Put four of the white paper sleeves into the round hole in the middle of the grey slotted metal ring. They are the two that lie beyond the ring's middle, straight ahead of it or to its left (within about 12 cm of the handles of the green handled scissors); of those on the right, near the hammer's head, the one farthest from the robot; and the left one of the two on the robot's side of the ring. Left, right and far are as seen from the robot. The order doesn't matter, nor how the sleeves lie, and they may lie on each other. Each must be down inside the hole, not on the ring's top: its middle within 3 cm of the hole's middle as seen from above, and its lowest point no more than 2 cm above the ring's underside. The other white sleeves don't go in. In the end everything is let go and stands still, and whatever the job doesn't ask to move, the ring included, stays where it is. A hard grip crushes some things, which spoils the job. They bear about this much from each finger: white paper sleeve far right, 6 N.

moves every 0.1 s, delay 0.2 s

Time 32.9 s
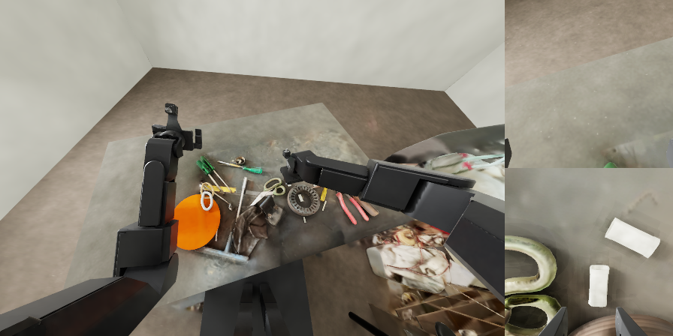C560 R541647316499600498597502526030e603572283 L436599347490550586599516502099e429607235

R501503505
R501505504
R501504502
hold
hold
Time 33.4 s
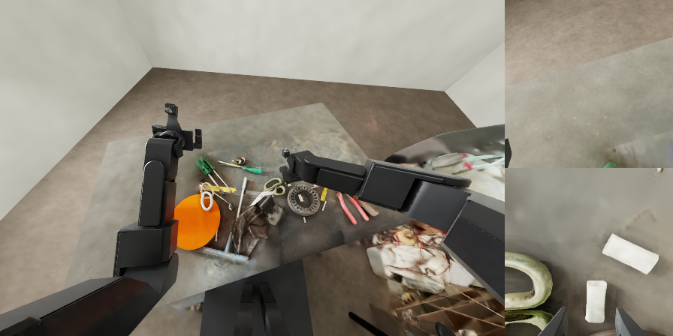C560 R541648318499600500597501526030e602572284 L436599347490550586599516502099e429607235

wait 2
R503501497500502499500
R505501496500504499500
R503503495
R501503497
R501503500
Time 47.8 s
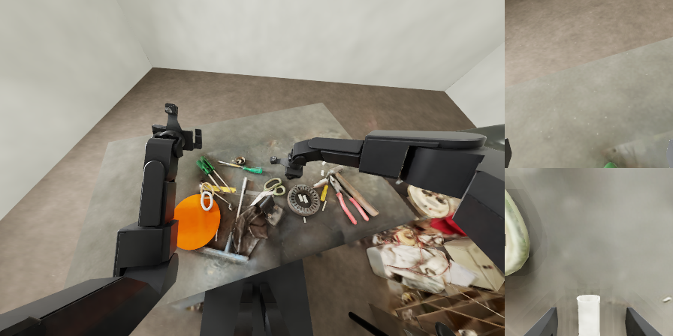C560 R544652328499600500519500598037e598556297 L436599347490550586599516502099e429607235

R502500500500501499490
R502499499500501500493
R502500499500501500493
R503500498500501500493
R503496498
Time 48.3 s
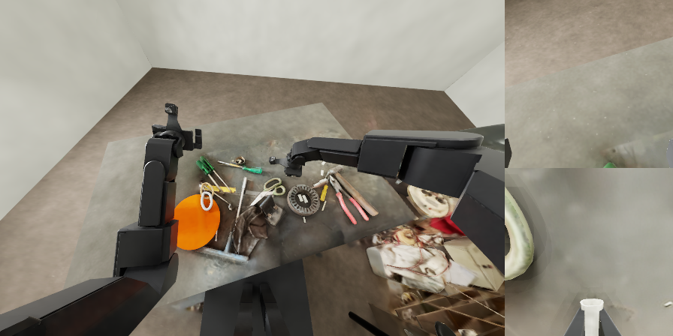C560 R544652328499600500519501598008e597557297 L436599347490550586599516502099e429607235

R502492498
R502485499
R501477499
R501472502
R500468507
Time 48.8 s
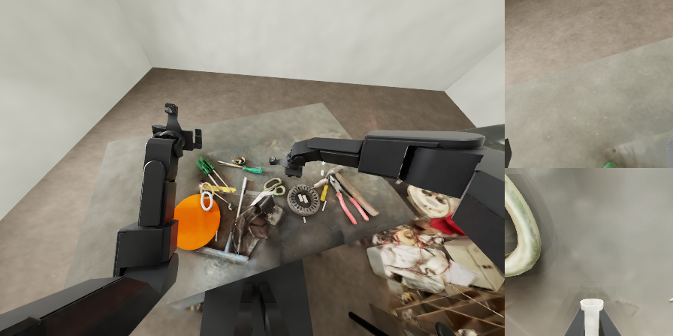C560 R544651327501600498519501598008e598556297 L436599347490550586599516502099e429607235

R498474510502500502493
R499483507
R500490505
R500490505
R500490505
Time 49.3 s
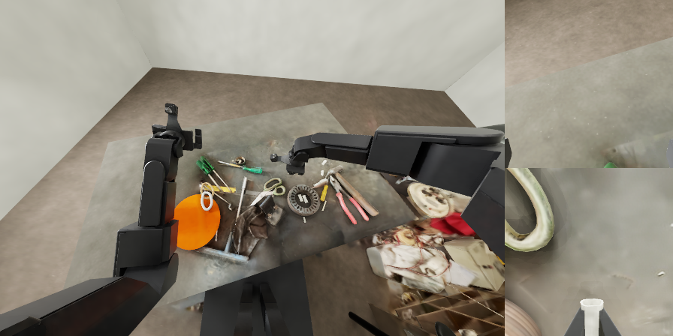C560 R545645327501600498520501598008e601553297 L436599347490550586599516502099e429607235

R500490505
R500491505
R501495503
R500498500
hold
hold
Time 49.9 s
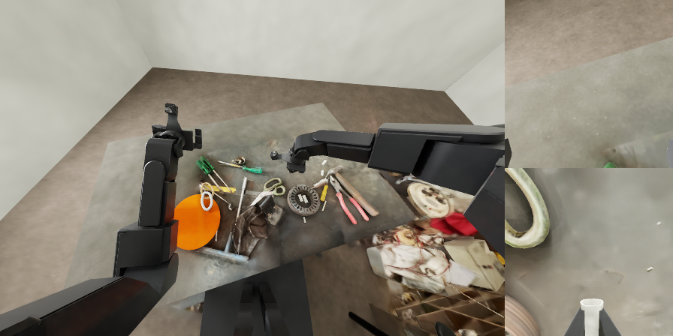C560 R545643328500600499520501598008e601552297 L436599347490550586599516502099e429607235

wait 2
R502496495500508500493
R504492489500516500493
R505493479500518501493
R504498469498517501493
R502502464497516501493
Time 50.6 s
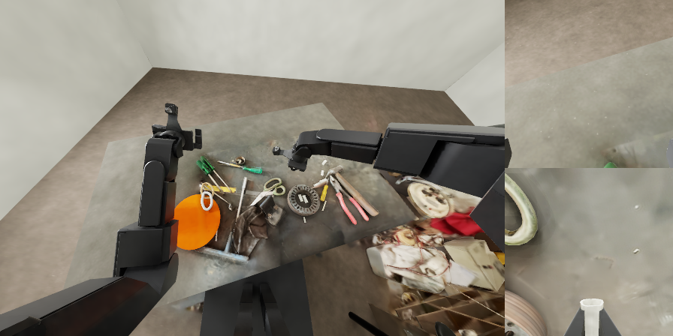C560 R546639329501600502535498593008e605552295 L436599347490550586599516502099e429607235

R501500468498517502493
R502501468498517502493
R504503467498517501493
R503505467498518501493
R502505467498517502493
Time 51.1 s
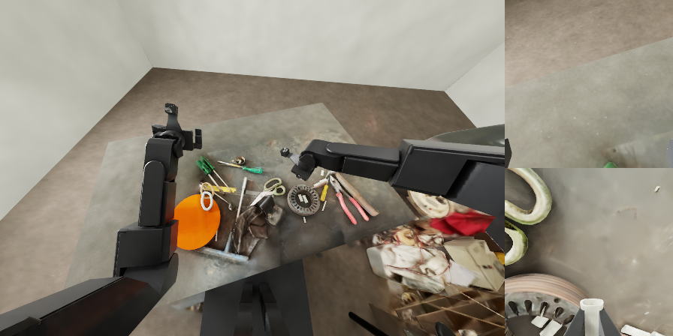C560 R550637317501600502565498576008e613556286 L436599347490550586599516502099e429607235

R503504467498517502493
R504504468498518501493
R503508470498518501493
R501512471498517501493
R501518478498513501493
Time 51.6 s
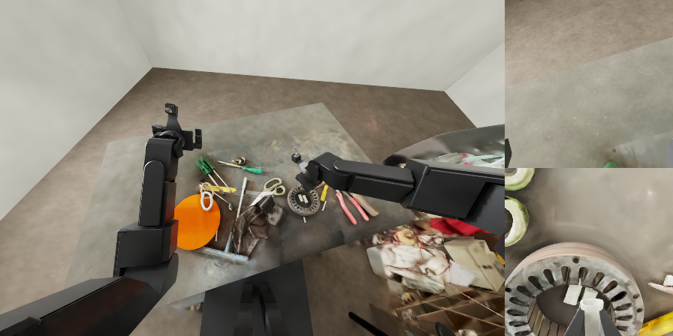C560 R553637306501600502587498549008e618561278 L436599347490550586599516502099e429607235

R499521485498508501493
R500517491498505500493
R500516494498502500493
R498517495
R498517495
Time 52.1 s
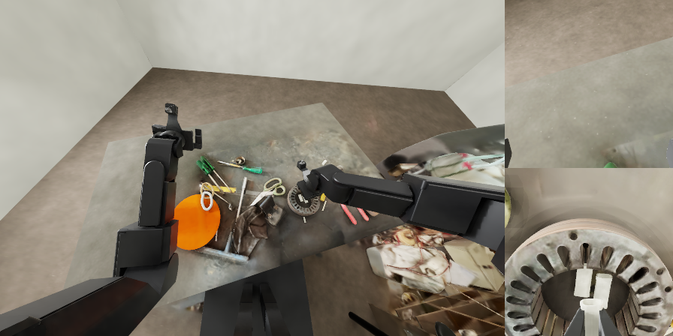C560 R554642300500600502594500533008e618567272 L436599347490550586599516502099e429607235

R498517494
R498513494
R498513494
R498514494
R498516494
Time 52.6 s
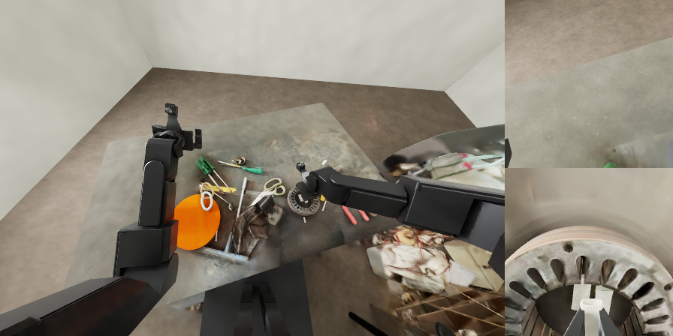C560 R554646300500600502594500533008e617568272 L436599347490550586599516502099e429607235

R498513493
R498510494
R497508494498501500514
R497507494498501500511
R497507494498500500509
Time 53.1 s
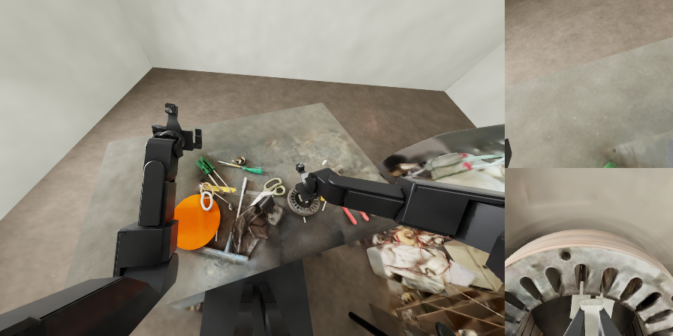C560 R555648300500600501594500533009e617569272 L436599347490550586599516502099e429607235

R497508494
R499506495
R500503497
hold
hold
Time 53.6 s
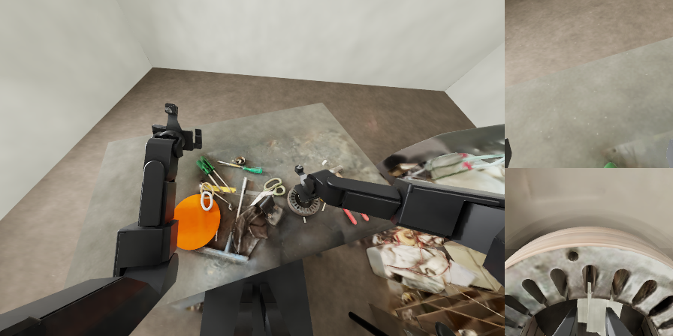C560 R554650299500600500595500533017e616570271 L436599347490550586599516502099e429607235

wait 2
R501496501
R502491503
R503480504500506500500
R502471507501512500500
R505462517503514501521
R511461525503515501521
R520471535504515501513
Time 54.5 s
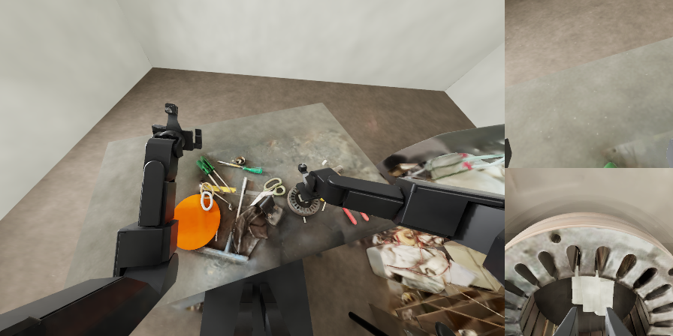C560 R555644298501600496598500519026e617569271 L436599347490550586599516502099e429607235

R523483539504513501500
R528492538503513499500
R523494528502509498500
R523493529502508498500
R525493533502510499500
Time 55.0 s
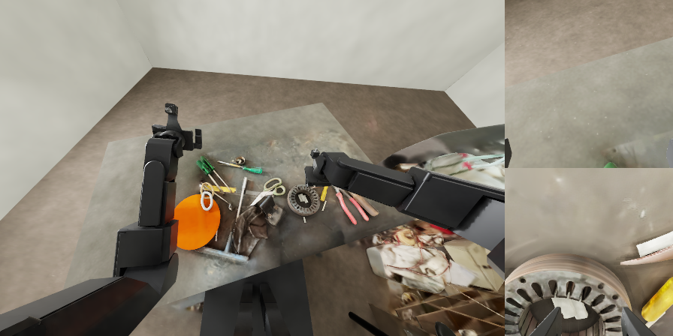C560 R562638310499600497600501499038e619566272 L436599347490550586599516502099e429607235

R530493541503514499500
R521492531503510499500
R521493529502509499500
R520493532502510499500
R526492540502513499500
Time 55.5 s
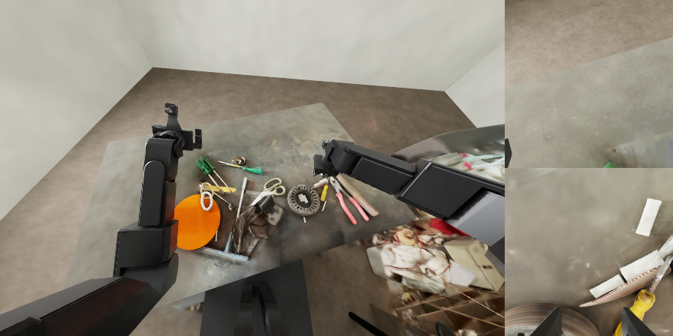C560 R572639321499600498599500484038e619565273 L436599347490550586599516502099e429607235

R517491530502508500500
R518492529502509499500
R519494532502511500500
R523492540502513500500
R517490529502509500500
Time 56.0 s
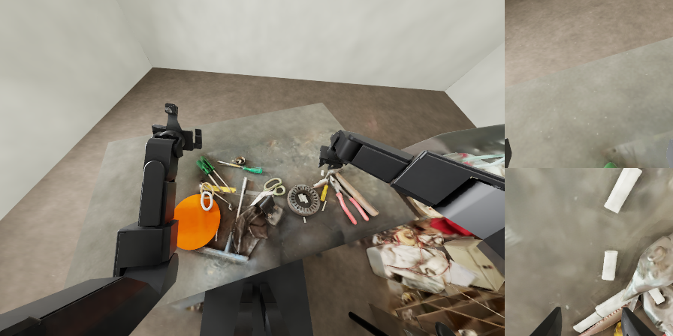C560 R580639332500600497595499469038e618564276 L436599347490550586599516502099e429607235

R516498525502510499500
R514505523501511500500
R513506524501512500500
R509498519502508500500
R506499513502507500500
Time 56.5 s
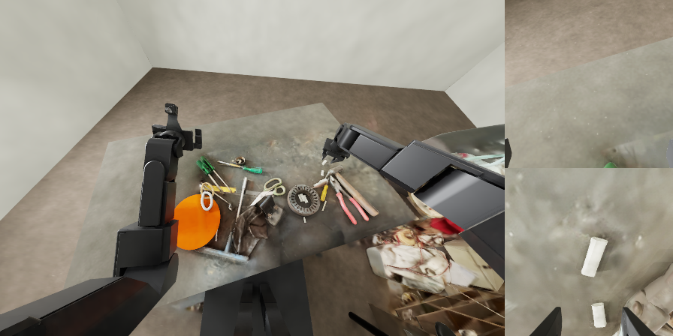C560 R588642343500600498588499453038e613564280 L436599347490550586599516502099e429607235

R504503510502507500500
R500505508501507500500
R499505505501506500500
R500505503501505501500
R501503501500504501500
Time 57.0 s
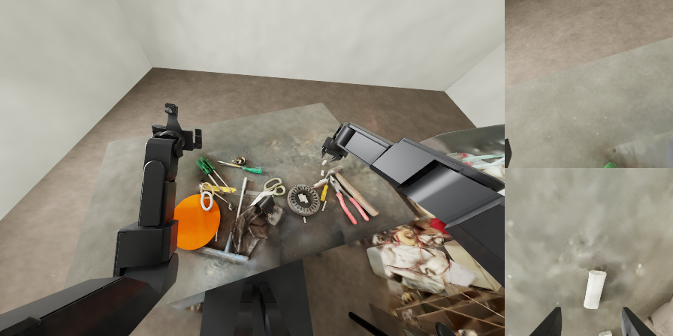C560 R589645347501600500582499442038e609566283 L436599347490550586599516502099e429607235

R501505499
R500506500
R499507500
R499506500
R500502500
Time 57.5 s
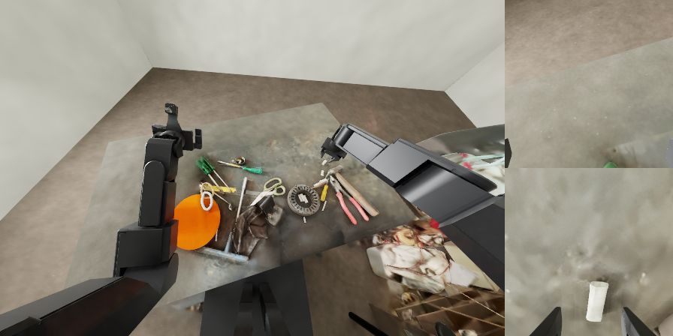C560 R590647347500600500580500440038e607568283 L436599347490550586599516502099e429607235

hold
hold
hold
R500499496
R500500492500502500500
R499500492
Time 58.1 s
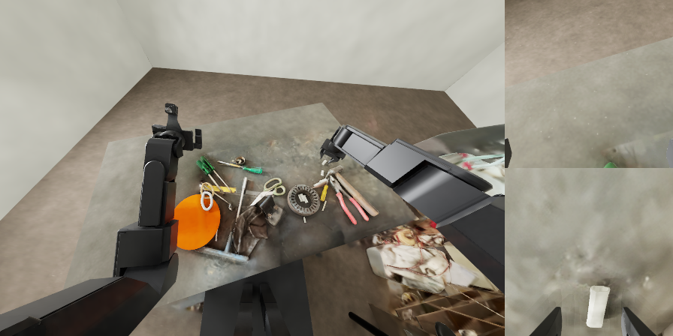C560 R590649347500600499579500439038e607569283 L436599347490550586599516502099e429607235

R500499498
R503498503
R503500503
R503502503
R503504503
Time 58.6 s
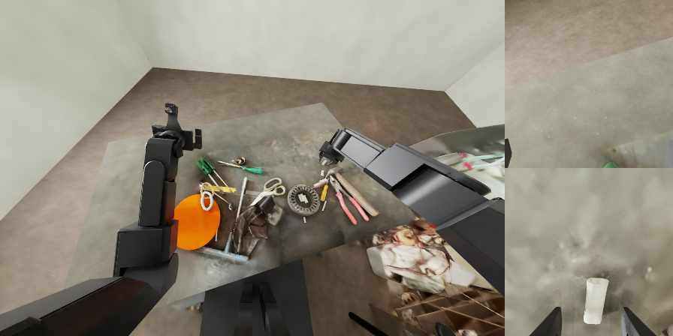C560 R589650345500600499579500439038e607570282 L436599347490550586599516502099e429607235

R502505502
R499502502
R498500502
R499499502
R499499502
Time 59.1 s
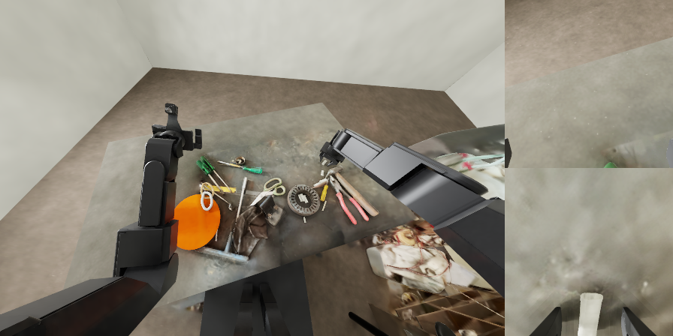C560 R590652345500600499579499438038e606570282 L436599347490550586599516502099e429607235

R499499502
R499499502
R499499502
R499499502
R499499502
R499499501
R499499502
R499499502
R499499501
R499499501500501500472
R499499502500501500472
R500499501500500500483
R504499500
R504499500
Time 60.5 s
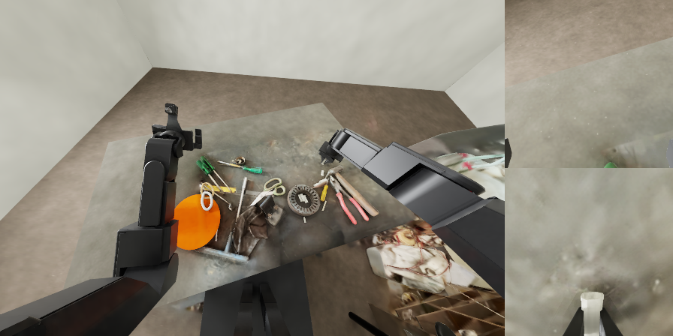C560 R589652346499600500579501438009e605570282 L436599347490550586599516502099e429607235

R502499500
R503495500
R502492500
R502485500
R502479502
R500474506503498500500
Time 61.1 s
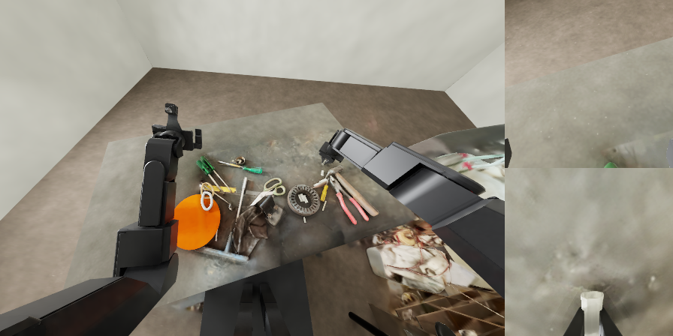C560 R589652345499600498578499437009e606570282 L436599347490550586599516502099e429607235

R497471508503498500500
R497477508503498500500
R497486508503498500500
R498492506
R498493505
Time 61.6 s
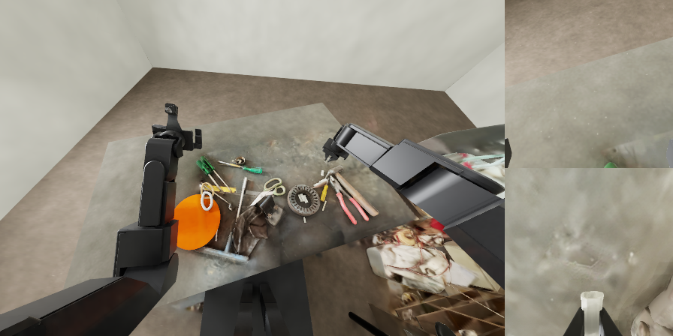C560 R590645344499600498577499437009e609567281 L436599347490550586599516502099e429607235

R499493505
R499493505
R499493505
R500494504
R501497501
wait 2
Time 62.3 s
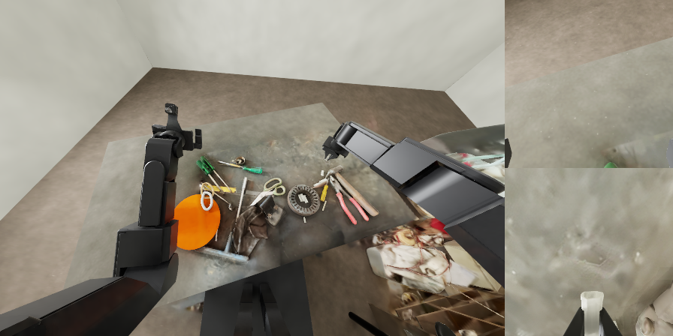C560 R589643346499600499578500437009e610567282 L436599347490550586599516502099e429607235

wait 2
R496496495500497500500
R493491491500493500500
R486488481500492500500
R481488473500492500500
R480494476500493501500
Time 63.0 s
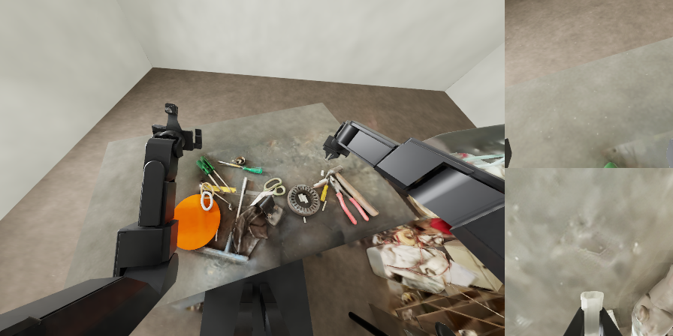C560 R588640344500600500581500441009e612566280 L436599347490550586599516502099e429607235

R478502471499493501500
R477504468499494500500
R474505463498493501500
R481505473498495501500
R482504474499495501500
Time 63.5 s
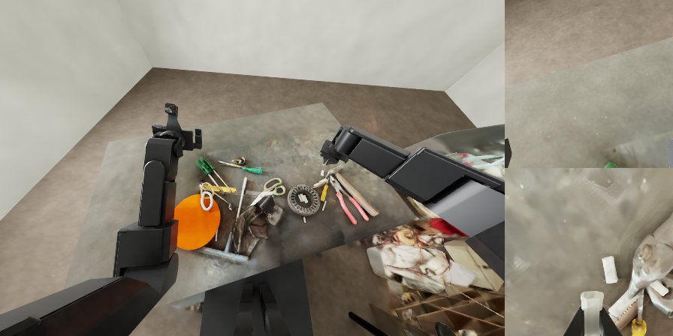C560 R578636331500600500586500450009e616566275 L436599347490550586599516502099e429607235

R481503470500496500500
R475505462499494501500
R479506471498494501500
R481504473498495501500
R480503471499496500500e497513490
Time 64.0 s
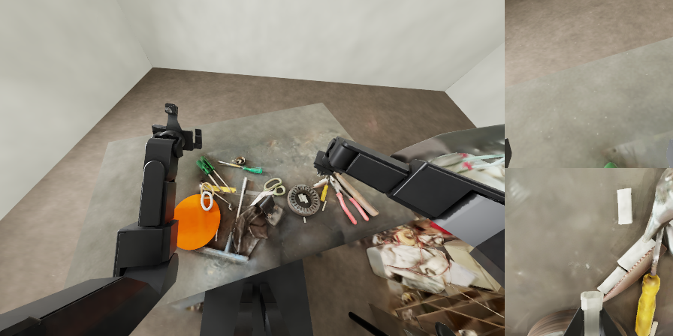C560 R569636319500600500590500456009e617569271 L436599347490550586599516502099e429607235

R474505463499494501500e495516488
R478507470497495503500
R476504473498494502500
R475502472499494501500
R473504471498493502500
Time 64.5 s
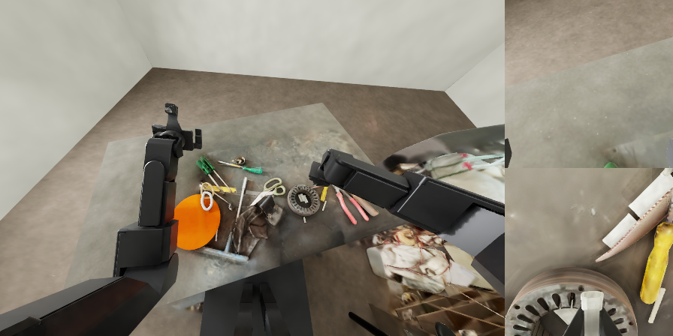C560 R564636309502600500592499461009e616572268 L436599347490550586599516502099e429607235

R475510472498492503500
R480513476499492502500
R484512479498494501500
R487516486498496501500
R491517493e492517487
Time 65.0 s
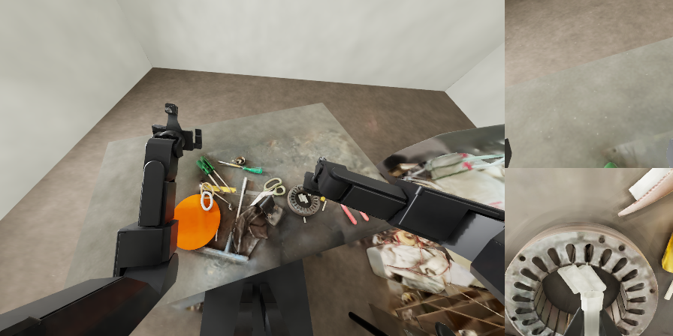C560 R557638300501600501595499470009e615575267 L436599347490550586599516502099e429607235

R495517492e493517486
R497519491496501501500
R498516496
R498515496
R498515494497502500500
